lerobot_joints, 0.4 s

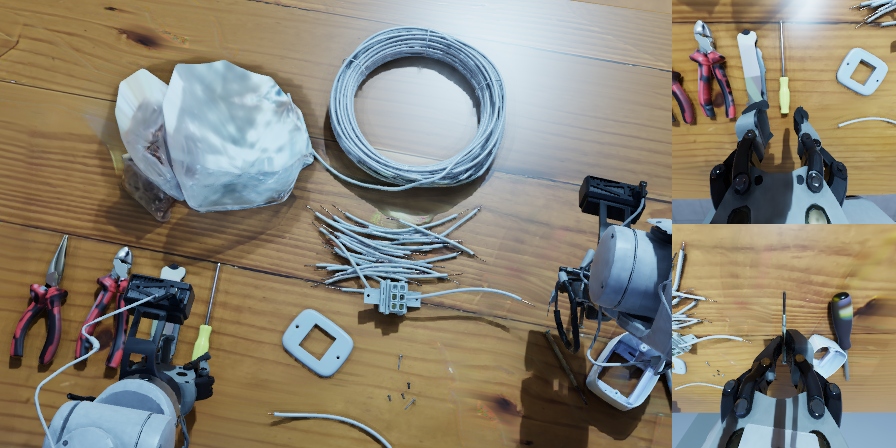R joints 28 -70 -68 -83 70 22 20, 488 -240 72, 21 -2 -98, -7 -100 0, 5. L joints 97 -58 -68 -127 70 34 -68, 329 225 71, 50 0 -87, 0 -100 0, 31. Camera 188 19 1029, 33 6 -94, 16 -99 0
{"right_j1.pos": 27.5, "right_j2.pos": -70.1, "right_j3.pos": -68.0, "right_j4.pos": -83.3, "right_j5.pos": 70.0, "right_j6.pos": 22.3, "right_j7.pos": 20.1, "right_grip.pos": 4, "left_j1.pos": 96.9, "left_j2.pos": -57.7, "left_j3.pos": -68.4, "left_j4.pos": -126.8, "left_j5.pos": 69.9, "left_j6.pos": 33.9, "left_j7.pos": -68.1, "left_grip.pos": 26}

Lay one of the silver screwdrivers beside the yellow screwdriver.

{"right_j1.pos": 30.1, "right_j2.pos": -72.3, "right_j3.pos": -63.0, "right_j4.pos": -88.9, "right_j5.pos": 74.5, "right_j6.pos": 26.4, "right_j7.pos": 17.6, "right_grip.pos": 0, "left_j1.pos": 102.2, "left_j2.pos": -52.0, "left_j3.pos": -79.7, "left_j4.pos": -131.0, "left_j5.pos": 62.1, "left_j6.pos": 29.8, "left_j7.pos": -66.8, "left_grip.pos": 26}
